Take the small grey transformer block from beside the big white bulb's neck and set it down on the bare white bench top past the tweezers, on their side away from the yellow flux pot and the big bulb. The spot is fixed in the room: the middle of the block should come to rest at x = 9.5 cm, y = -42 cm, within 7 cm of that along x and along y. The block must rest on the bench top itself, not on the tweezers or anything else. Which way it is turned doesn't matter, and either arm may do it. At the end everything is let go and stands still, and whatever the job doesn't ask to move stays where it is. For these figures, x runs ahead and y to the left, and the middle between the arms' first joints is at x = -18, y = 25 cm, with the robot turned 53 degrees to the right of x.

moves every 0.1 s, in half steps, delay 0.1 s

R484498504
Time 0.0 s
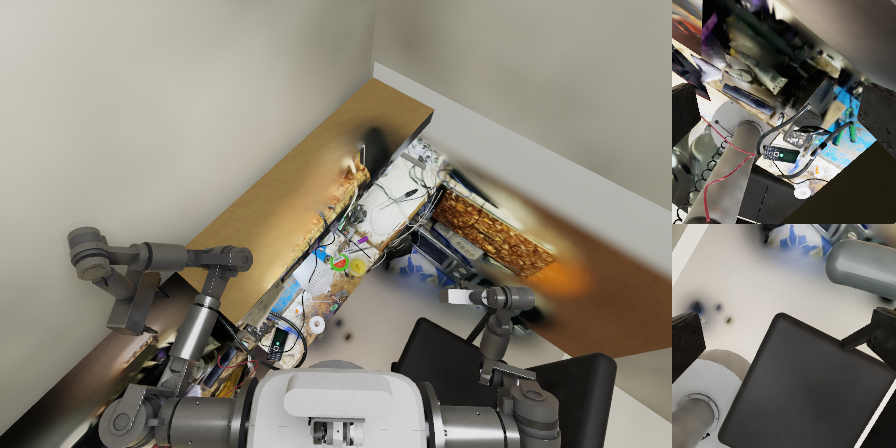C562 R607814341498596529600503497094e621799274 L375752307498600497504503600094e416729340

R467498507502498501500
R437494515508486502500
R415492520511478503500
R396490525519464506500
R386490526527452508500
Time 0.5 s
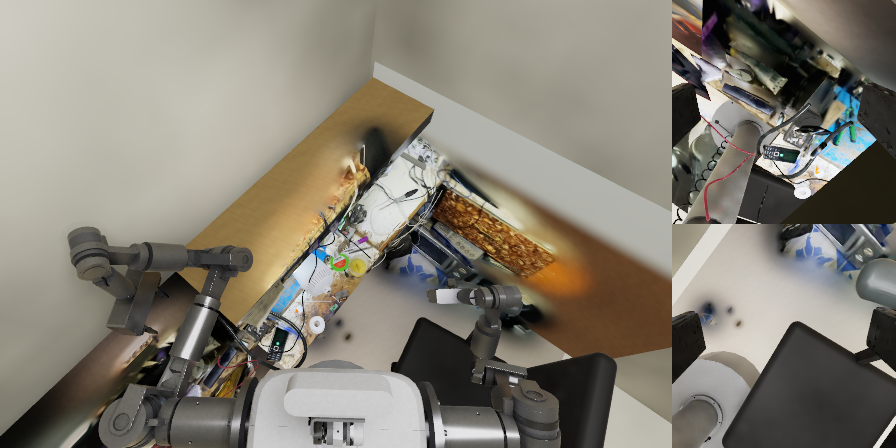C562 R593812344492593535599505510094e616800275 L375752307498600497504503600094e416729340

R386490524530446511500e501514461
R389490523532442512500e512512460
R391490524531444509500
R389492523529448509500
R393492522521462508500
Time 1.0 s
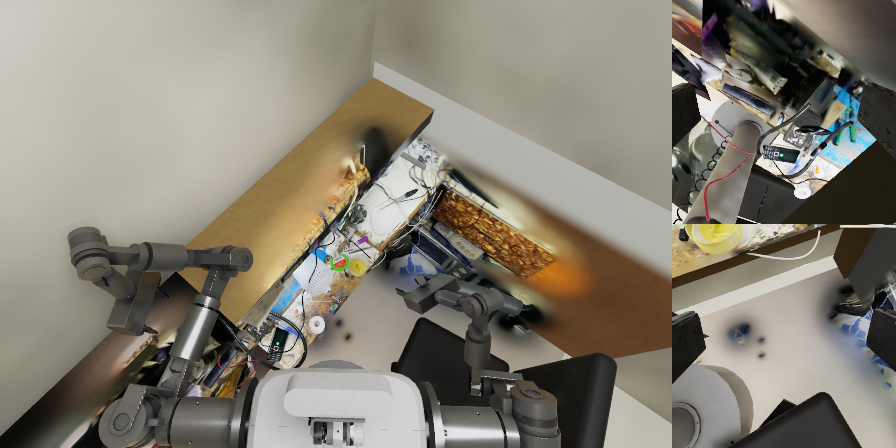C562 R560808353459577548578502562094e613803268 L375752307498600497504503600094e416729340

R402492521515474506500
R427494514508484502500
R452496508502494501500
R477498506
R493500502
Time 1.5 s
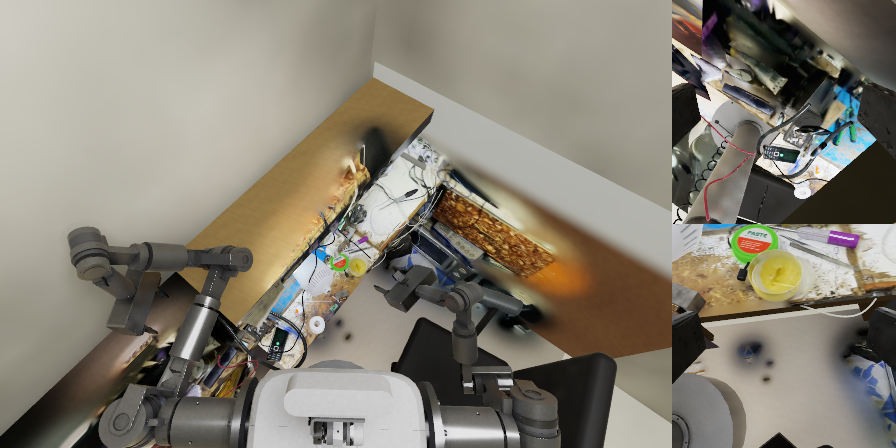C562 R544807356451573547570500572094e608803269 L375752307498600497504503600094e416729340

hold
hold
R486506490502500501472
R471510479502502501472
R444518463508514507488
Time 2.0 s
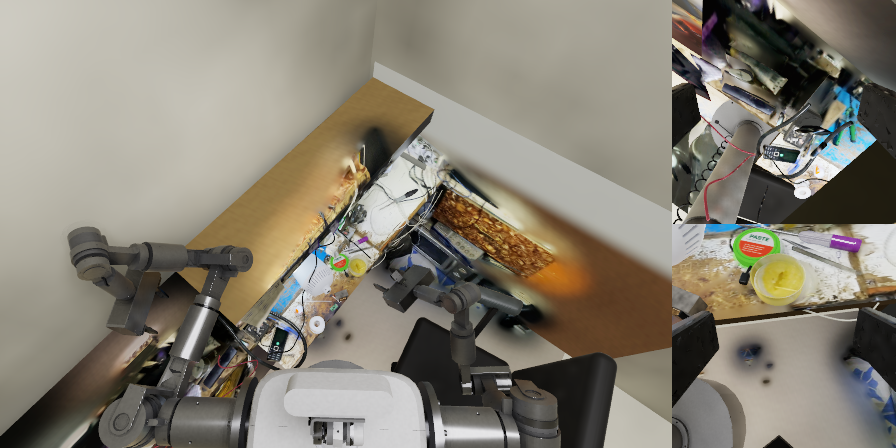C562 R541808355451573549570500571069e604804261 L375752307498600497504503600094e416729340

R422524454517526511500
R406532443525536516500
R401534441530546519500
R402542444524540518500
R406544451519530514500
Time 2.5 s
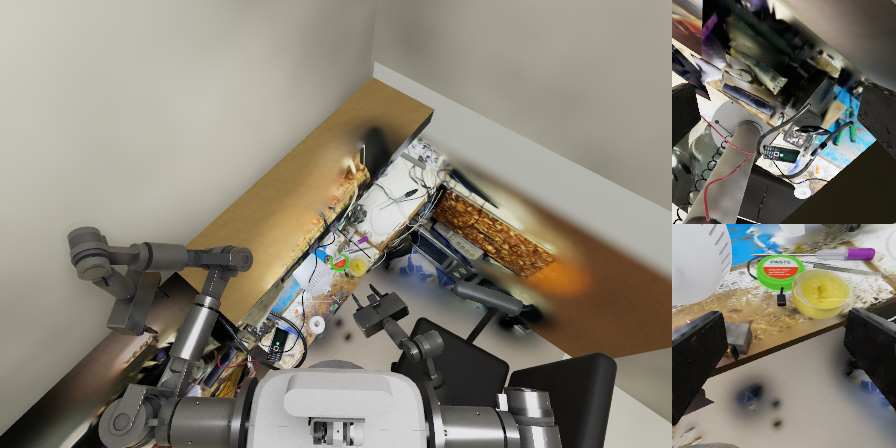C562 R521815344462554575589498546067e589807228 L375752307498600497504503600094e416729340

R436536477512516508500
R457532491504506501500
R484516504
R497504503
hold
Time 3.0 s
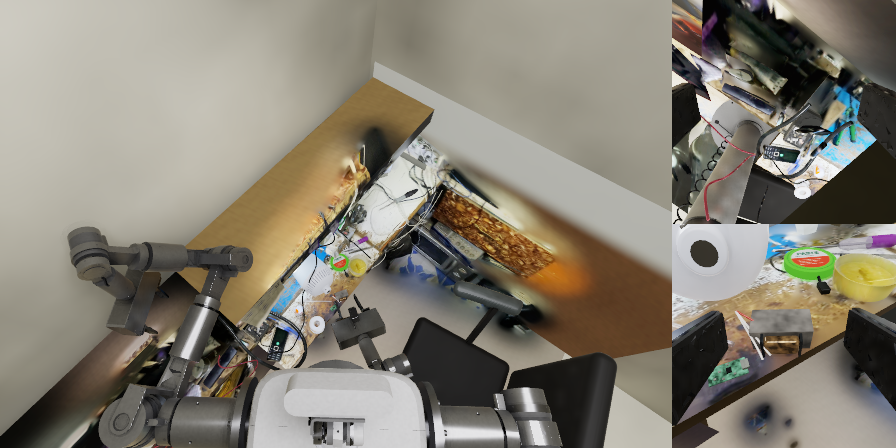C562 R508822340469547583593499536067e574801209 L375752307498600497504503600094e416729340

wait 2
R493510510
R487520521499500502500
R485528529e506512535
R486534533e508514542
R489526528
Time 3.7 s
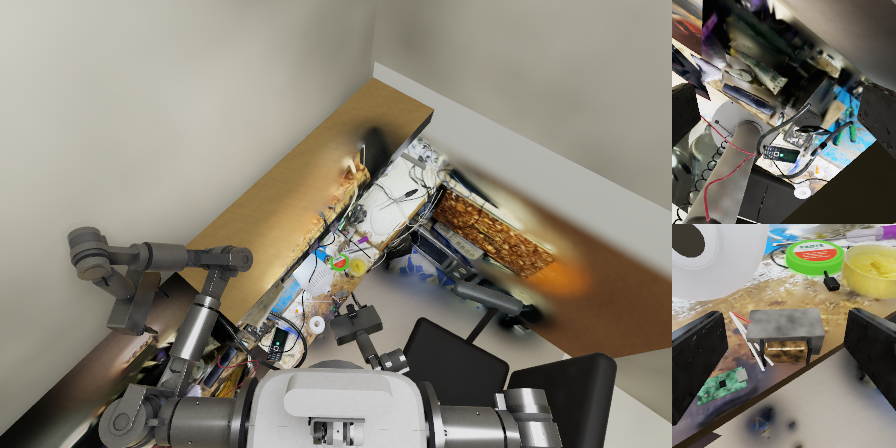C562 R506827345469547582594501535067e574802213 L375752307498600497504503600094e416729340

R492518519
R497508510502500501460
R499502504502500501460e508504507
R499500502500500500460
R499498502500500500460
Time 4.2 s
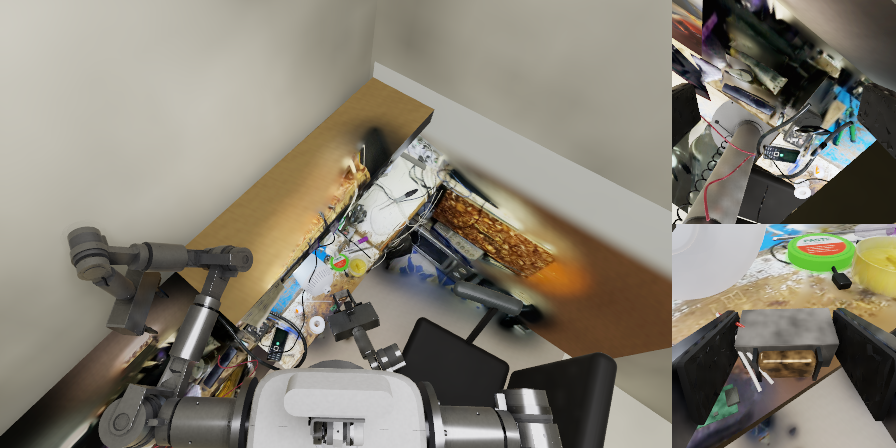C562 R504830348469546583594501535050e574804217 L375752307498600497504503600094e416729340

R500500500500500500460
R506480500
R510460503
R514454508
R519456512
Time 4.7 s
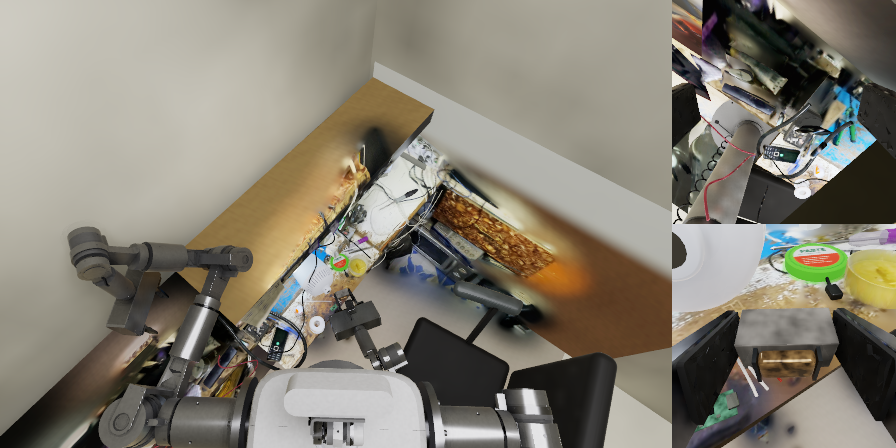C562 R506824348468547582593500536050e575804219 L375752307498600497504503600094e416729340

R514474508e516508522
R503492503e512506514
hold
hold
hold
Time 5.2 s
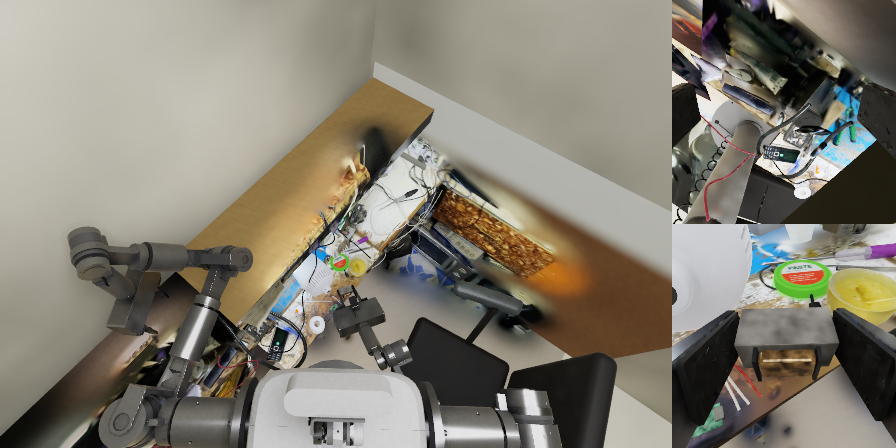C562 R509822350469547583594500535050e580806224 L375752307498600497504503600094e416729340

hold
R514500517500496500490
R526502533500492500490
R544500563501476498490
R560498587501462498490
R579498605501472498490
R582496608500486500490
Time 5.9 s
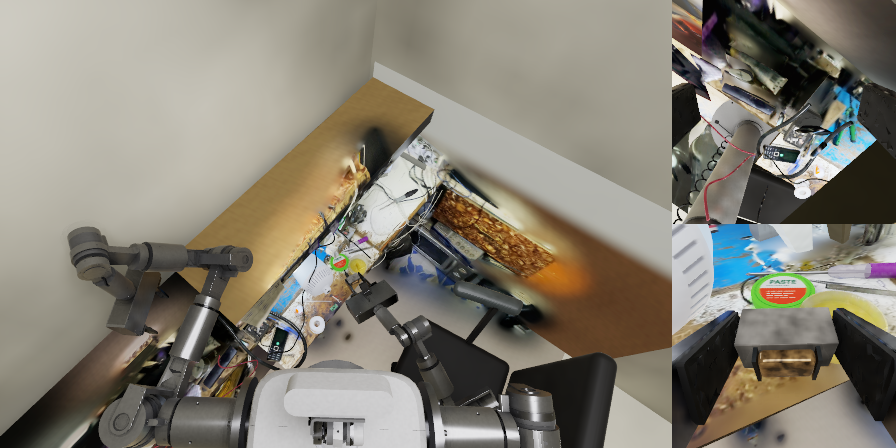C562 R518822364454547575585500552050e601808246 L375752307498600497504503600094e416729340

R576496608500494500490
R577498613
R566498616
R558498620
R549496623
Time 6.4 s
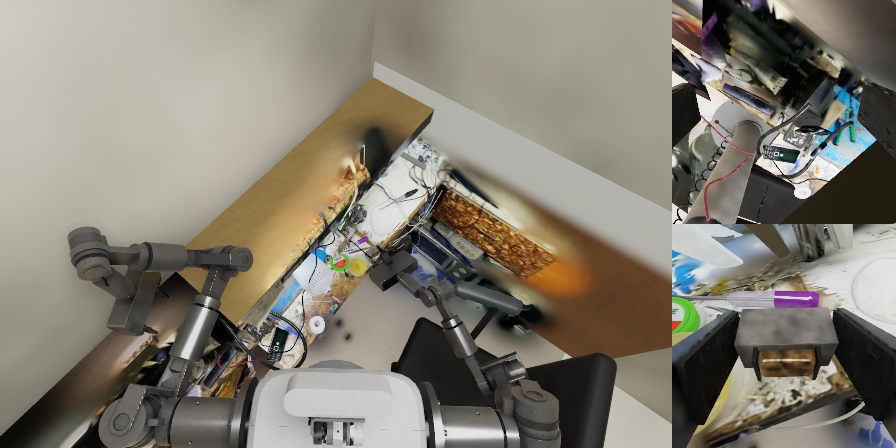C562 R538822396450548573583500556050e621799275 L375752307498600497504503600094e416729340

R542496625
R539504620
R540508618
R527522583
R513534546
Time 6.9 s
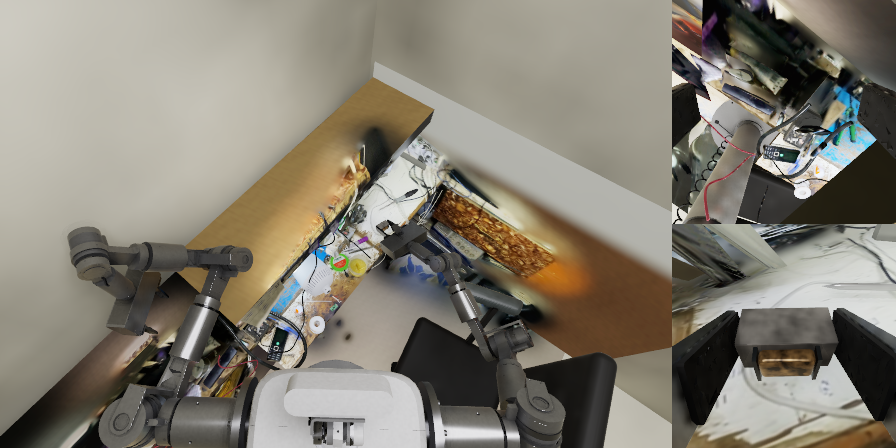C562 R548825423451548573583499556050e624790293 L375752307498600497504503600094e416729340

R504534516
R499524504
R498510501
hold
hold
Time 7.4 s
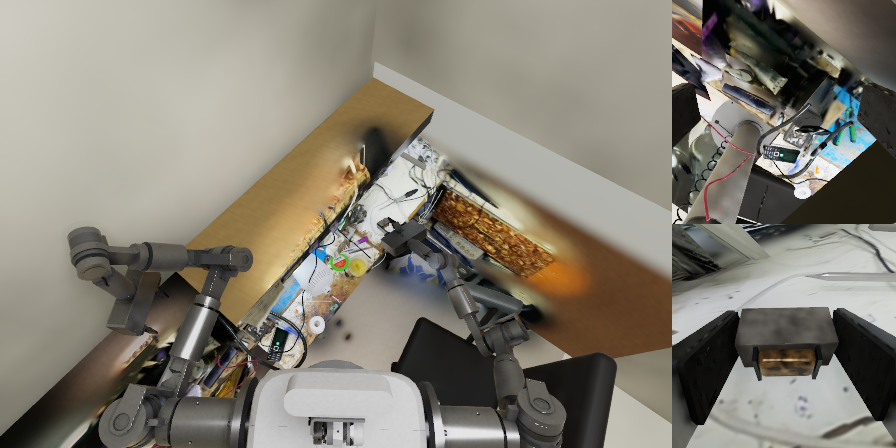C562 R549830427451547573583500556050e621788297 L375752307498600497504503600094e416729340

hold
R500500500500500500521
R500500500500500500521
R500498500500500500515
hold
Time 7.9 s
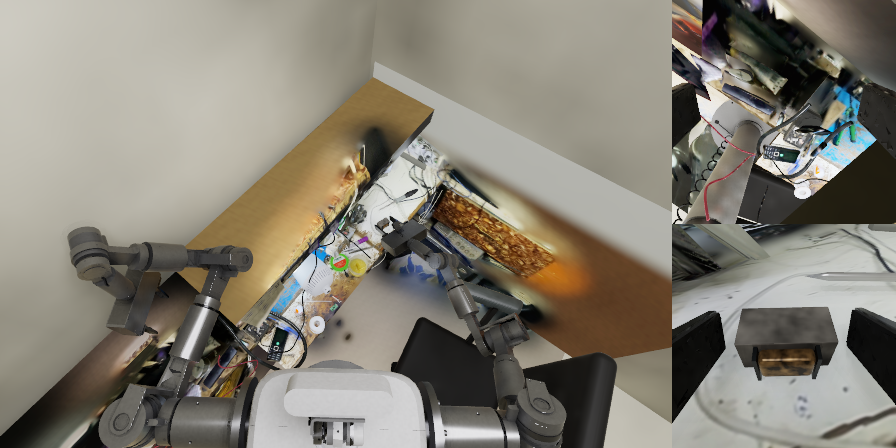C562 R549830427451547573583500556070e622788296 L375752307498600497504503600094e416729340

R504486493
R510472488
R517454472
R531444459
R528454462
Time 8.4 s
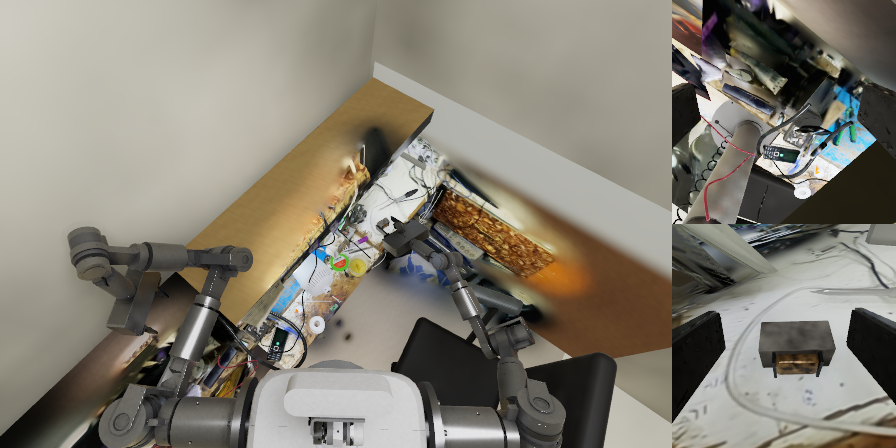C562 R550823423450547573583501556070e625789294 L375752307498600497504503600094e416729340

R523470471
R513488485
R505498497
hold
hold
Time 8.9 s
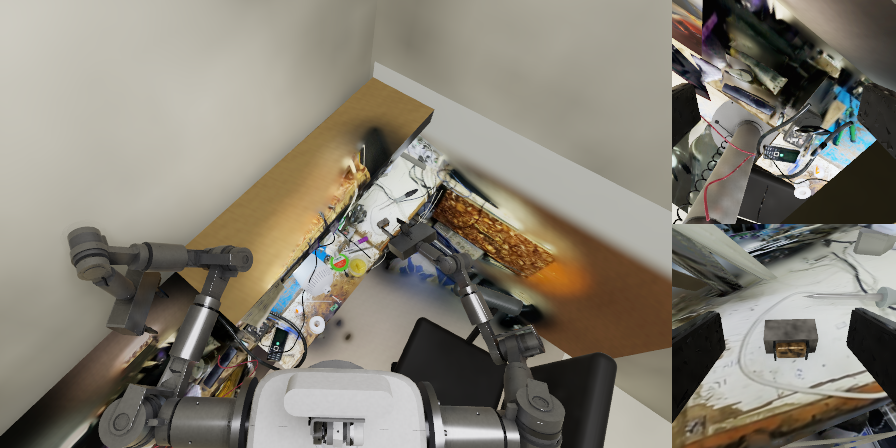C562 R554818418450547573583500556070e631789290 L375752307498600497504503600094e416729340

hold
hold
hold
hold
hold
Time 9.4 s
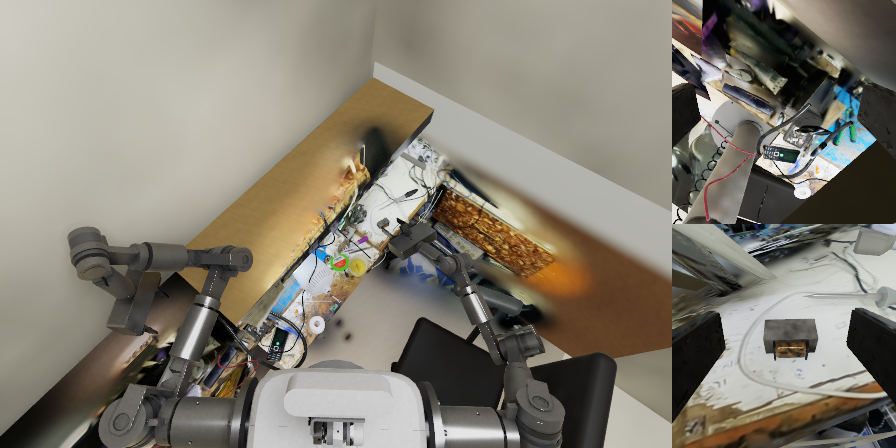C562 R554818418450547573583500556070e631789290 L375752307498600497504503600094e416729340

hold
hold
hold
hold
hold
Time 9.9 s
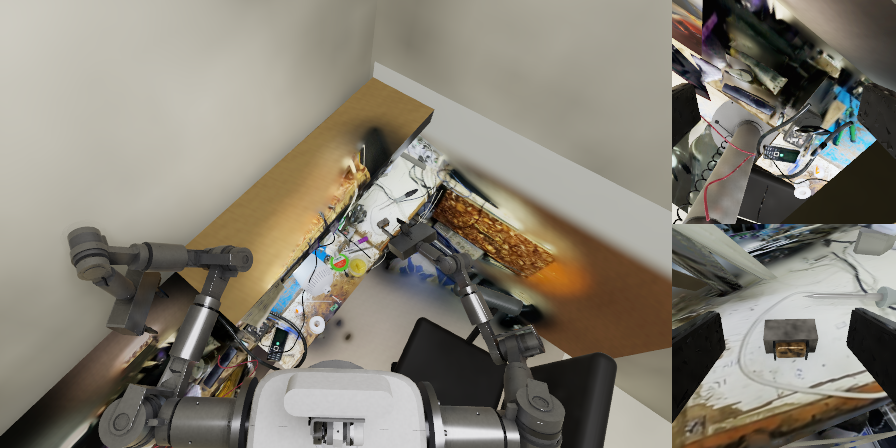C562 R554818418450547573583500556070e631789290 L375752307498600497504503600094e416729340

done
